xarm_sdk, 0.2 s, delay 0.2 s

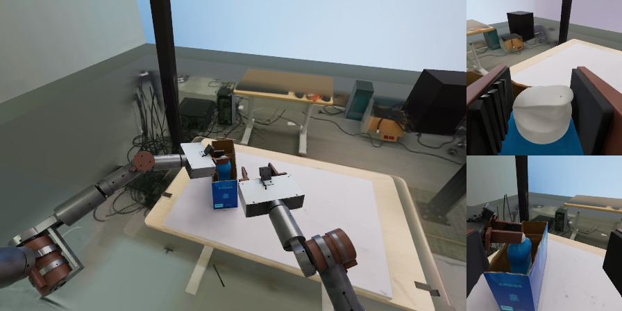R 613 -70 302, 97 21 -13, 22 -98 0, 72. L 775 39 213, 42 -87 -25, -90 -43 -1, 34. Base. Camera 151 1 751, 76 0 -65, 1 -100 1
right.set_servo_cartesian([613.3, -69.8, 301.6, 178.6, -82.5, 13.8])
right.set_gripper_position(850)
left.set_servo_cartesian([774.7, 38.6, 213.0, -178.7, -75.8, -65.6])
left.set_gripper_position(396)
base.move(0.0, 0.0, 0.0)

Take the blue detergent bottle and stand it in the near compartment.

right.set_servo_cartesian([613.3, -69.5, 301.8, 179.5, -82.6, 12.9])
right.set_gripper_position(845)
left.set_servo_cartesian([775.0, 38.4, 206.9, -178.6, -75.8, -65.7])
left.set_gripper_position(0)
